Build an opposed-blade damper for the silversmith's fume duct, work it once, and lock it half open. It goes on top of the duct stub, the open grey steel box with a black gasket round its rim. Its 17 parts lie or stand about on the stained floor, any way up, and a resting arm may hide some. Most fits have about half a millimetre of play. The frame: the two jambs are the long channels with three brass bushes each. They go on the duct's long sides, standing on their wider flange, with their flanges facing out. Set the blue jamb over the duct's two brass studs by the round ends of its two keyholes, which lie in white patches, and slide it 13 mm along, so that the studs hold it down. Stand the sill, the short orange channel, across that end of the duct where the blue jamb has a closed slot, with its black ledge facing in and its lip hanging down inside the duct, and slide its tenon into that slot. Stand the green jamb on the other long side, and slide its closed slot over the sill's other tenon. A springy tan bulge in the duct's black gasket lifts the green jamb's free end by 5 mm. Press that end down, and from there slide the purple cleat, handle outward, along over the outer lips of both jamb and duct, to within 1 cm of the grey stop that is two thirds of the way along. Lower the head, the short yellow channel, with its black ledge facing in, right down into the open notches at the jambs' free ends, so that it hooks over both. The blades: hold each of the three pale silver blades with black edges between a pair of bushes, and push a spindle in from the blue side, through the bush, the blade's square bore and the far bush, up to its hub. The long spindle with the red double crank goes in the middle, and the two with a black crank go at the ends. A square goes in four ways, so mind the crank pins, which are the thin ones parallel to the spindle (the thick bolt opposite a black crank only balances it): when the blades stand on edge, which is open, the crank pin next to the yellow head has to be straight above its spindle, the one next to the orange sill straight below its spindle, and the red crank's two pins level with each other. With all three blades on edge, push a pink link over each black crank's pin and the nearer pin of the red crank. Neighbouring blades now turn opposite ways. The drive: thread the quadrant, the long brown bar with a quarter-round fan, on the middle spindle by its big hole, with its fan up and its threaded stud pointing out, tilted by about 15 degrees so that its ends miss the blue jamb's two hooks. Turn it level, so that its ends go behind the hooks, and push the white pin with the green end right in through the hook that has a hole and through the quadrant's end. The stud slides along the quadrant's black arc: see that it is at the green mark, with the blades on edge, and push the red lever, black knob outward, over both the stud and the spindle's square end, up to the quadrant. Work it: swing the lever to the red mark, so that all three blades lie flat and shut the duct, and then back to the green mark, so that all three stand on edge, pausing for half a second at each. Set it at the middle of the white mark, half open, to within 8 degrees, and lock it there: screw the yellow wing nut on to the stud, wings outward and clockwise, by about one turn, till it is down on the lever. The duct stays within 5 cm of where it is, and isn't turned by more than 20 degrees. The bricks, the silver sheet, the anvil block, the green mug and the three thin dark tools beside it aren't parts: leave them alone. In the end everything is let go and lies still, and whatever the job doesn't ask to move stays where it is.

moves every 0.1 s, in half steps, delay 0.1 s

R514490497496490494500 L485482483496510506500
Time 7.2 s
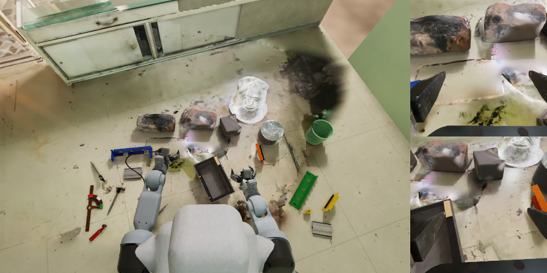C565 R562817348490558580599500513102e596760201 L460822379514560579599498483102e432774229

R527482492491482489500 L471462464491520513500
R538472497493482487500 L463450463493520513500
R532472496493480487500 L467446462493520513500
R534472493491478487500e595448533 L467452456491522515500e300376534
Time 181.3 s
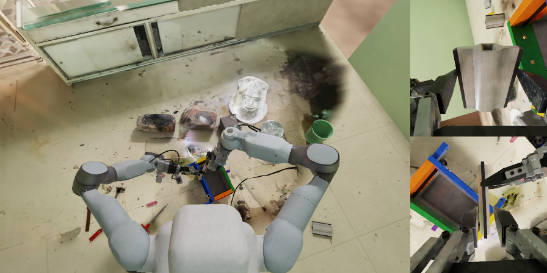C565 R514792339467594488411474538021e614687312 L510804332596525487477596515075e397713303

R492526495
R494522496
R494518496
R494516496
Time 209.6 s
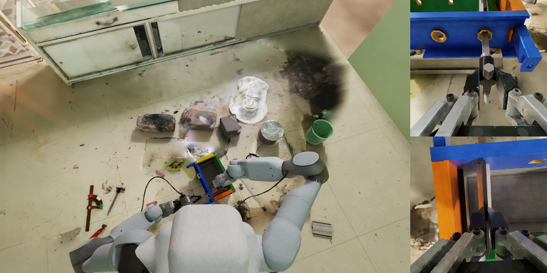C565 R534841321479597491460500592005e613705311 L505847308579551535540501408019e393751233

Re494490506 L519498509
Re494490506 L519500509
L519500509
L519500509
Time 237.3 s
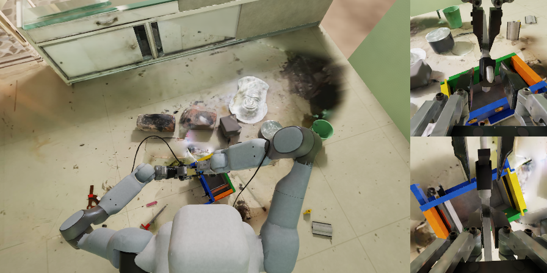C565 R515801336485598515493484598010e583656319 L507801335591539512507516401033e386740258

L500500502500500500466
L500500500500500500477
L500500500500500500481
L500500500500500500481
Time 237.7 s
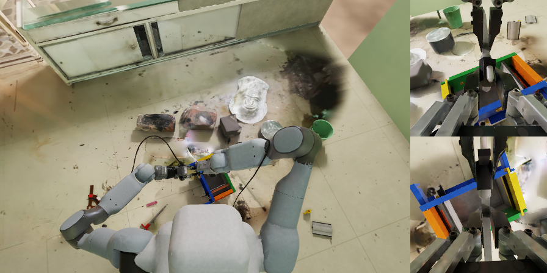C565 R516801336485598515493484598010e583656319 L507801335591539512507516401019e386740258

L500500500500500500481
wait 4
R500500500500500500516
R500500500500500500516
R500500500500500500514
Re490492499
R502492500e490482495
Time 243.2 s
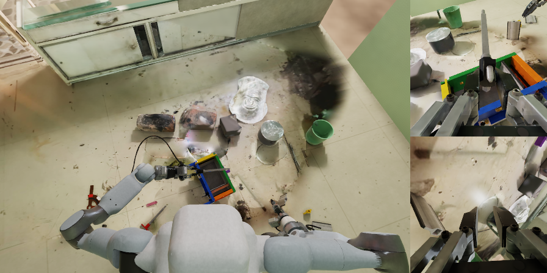C565 R608830299489571569433443548022e648692234 L507801335591539512507516401019e386740258

R567514489499492456500e484518429
R550514494499488460500
R539516487497486464500
R539520483495486464500e492522477
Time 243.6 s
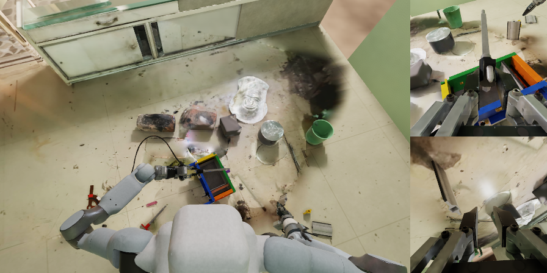C565 R620833297505573568415467542022e646696219 L507801335591539512507516401019e386740258

R541520485495486464500e484532455
R543526483497490466500
R539530485497490466500
R529538486498492474500e472554444
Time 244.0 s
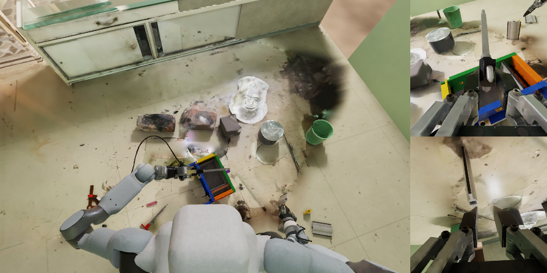C565 R628838294517572568406491533022e643703213 L507801335591539512507516401019e386740258

R519538492499496484500e463556435
R518536495499500492500
R512528503
R504520500e471532458
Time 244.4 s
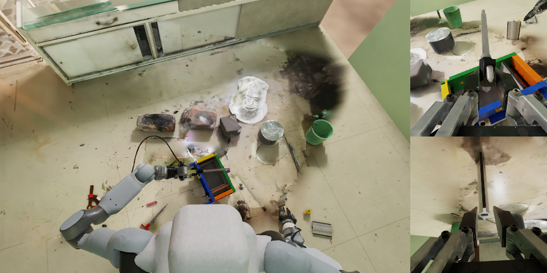C565 R630844293521570568405499530022e638712204 L507801335591539512507516401019e386740258

R502520498e462534449
R508516499
R508512503
R502512504e469526466
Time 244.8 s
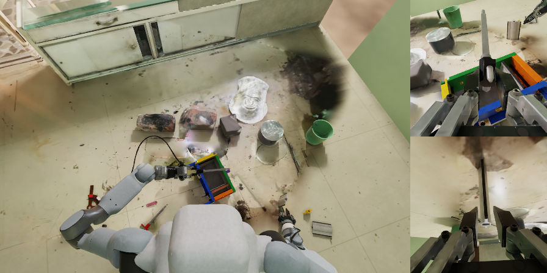C565 R631847293521570568405499530022e632717197 L507801335591539512507516401019e386740258

R498516498e459532457
R506510498
R508508503
R502512504e464530473
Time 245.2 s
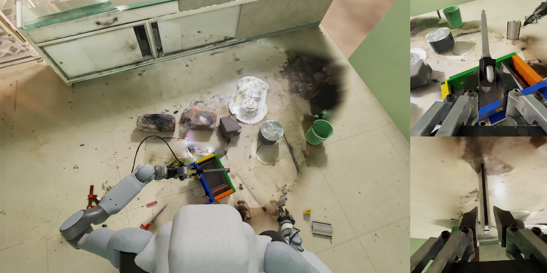C565 R631850293521570568405499530022e627721192 L507801335591539512507516401019e386740258

R500510500e455530463
R506504500
R508498503
hold
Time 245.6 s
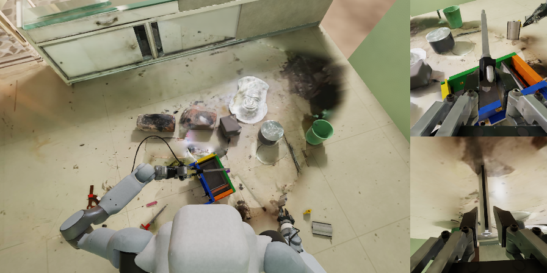C565 R630851292521571568405499530022e623725189 L507801335591539512507516401019e386740258

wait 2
R503514510
R503528516
R503532516500500498500e465546495
R503530512e459546489
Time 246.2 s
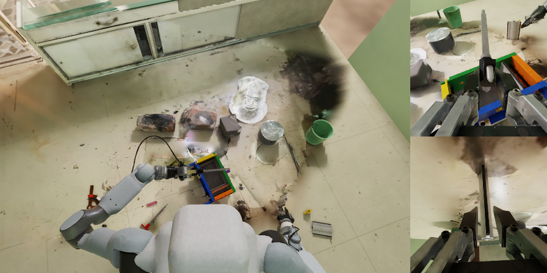C565 R631855295520570568404499529022e621729189 L507801335591539512507516401019e386740258

R505516508
R509510513
R505514512e474526496
R501512508e467528491
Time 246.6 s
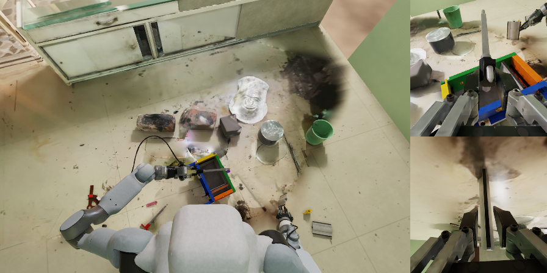C565 R631858297521570568404500530022e616735188 L507801335591539512507516401019e386740258

R504510506
R509508509
R505508508
R500510506e478520496
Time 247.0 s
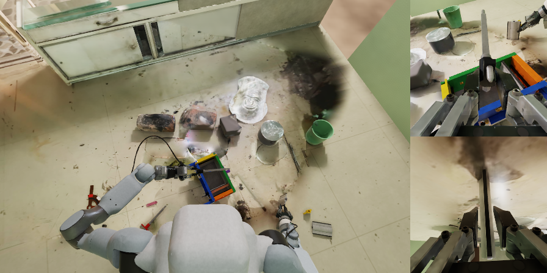C565 R633860299522570568405500531022e612739188 L507801335591539512507516401019e386740258

R498512506e474524496
R505506508
R504500506
hold
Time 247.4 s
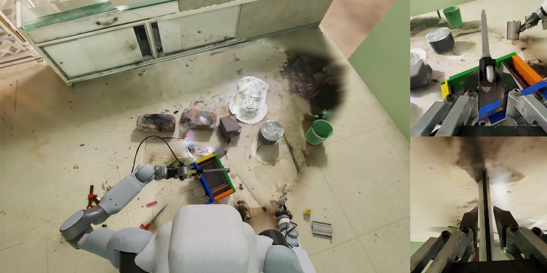C565 R632861300521570568405499530022e609741188 L507801335591539512507516401019e386740258

hold
hold
R500500500500500500478
R500500500500500500478
R500500500500500500487
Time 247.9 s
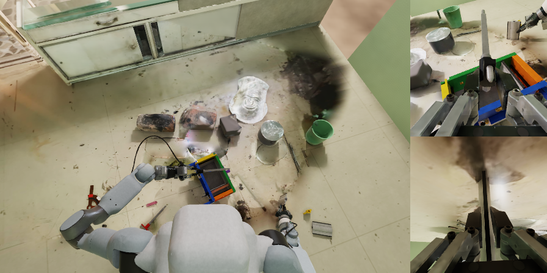C565 R632862300521570568405499530005e609741188 L507801335591539512507516401019e386740258

R500500500500500500495
R500500500500500500495
R500500500500500500495
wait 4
R500490500
R500480500
R502458502
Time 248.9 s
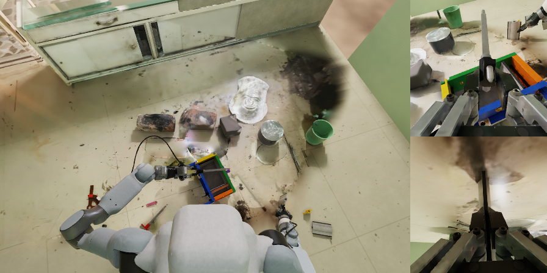C565 R632860299521571567405499530005e610739187 L507801335591539512507516401019e386740258

R504442506
R502432506
R500428506
R500452506
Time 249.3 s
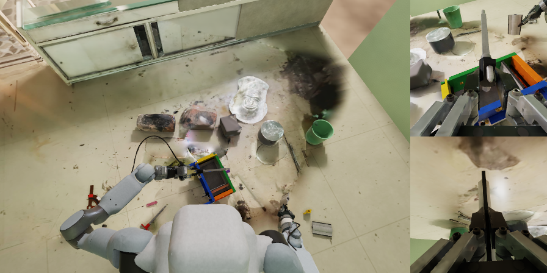C565 R632849299521571567405499531005e612734184 L507801335591539512507516401019e386740258

R501478508
R500496504
R502498502
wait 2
R504496504e502500500
R513490507502504500495e506496504
R525482512502506502495e515490507
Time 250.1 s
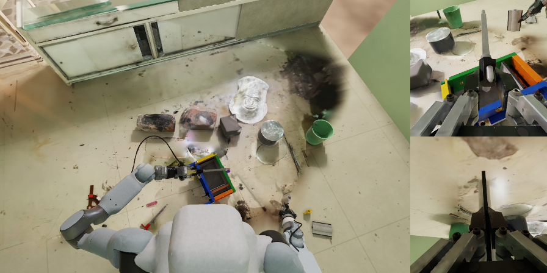C565 R633846300522570568405499532005e613730183 L507801335591539512507516401019e386740258

R533472517502508502495e523484510
R544462525502508502495e529478514
R546456530502510504495e535474517
R549448538502512506495e540470523
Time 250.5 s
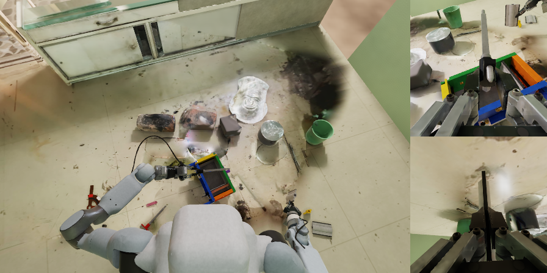C565 R641840304525570567408496538005e619726186 L507801335591539512507516401019e386740258

R546442545505512508495e544466527
R540434553505510508495e546462530
R533432558503510510495e547460536
R519428565503510514495e547458542
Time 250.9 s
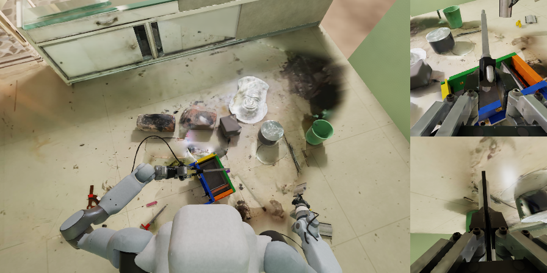C565 R650828314526571566412488547005e628719192 L507801335591539512507516401019e386740258

R503428570503508516495e548456546
R488430573503506516495e548454552
R470432575501504518495e545454559
R450434574500502522495e543454561
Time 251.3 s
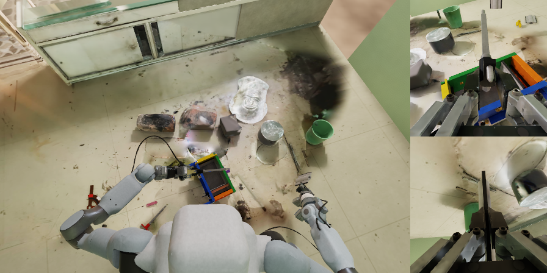C565 R648814327521573565418476552005e637710203 L507801335591539512507516401019e386740258

R431436574498498524495e539454565
R415440567494496525495e535456569
R400446560492494525495e530458572
R384450551492492527495e526460572
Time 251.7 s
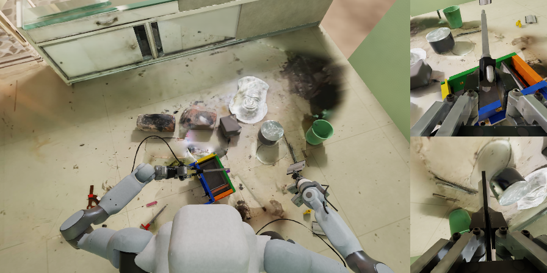C565 R631803341506578562423463553005e644701216 L507801335591539512507516401019e386740258

R373454540490490527495e522462573
R366458526488488525495e516466571
R363460517486486525495e512470571
R362464505484486525495e509474567
